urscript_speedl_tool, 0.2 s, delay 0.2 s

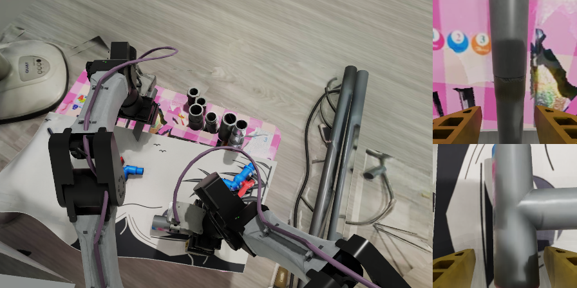R -45 804 154, -54 84 5, 14 2 99, 59. L -194 801 453, 4 99 15, 97 -1 -24, 45. Camera 828, 1 91 42, 100 -1 0

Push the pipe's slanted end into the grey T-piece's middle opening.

speedl(in_tool([0.001, 0.003, -0.002, 0.00, 0.00, 0.00]), a=5) # right
rq_move(98) # right
speedl(in_tool([0.000, -0.001, -0.002, 0.00, 0.00, 0.00]), a=5) # left
rq_move(137) # left
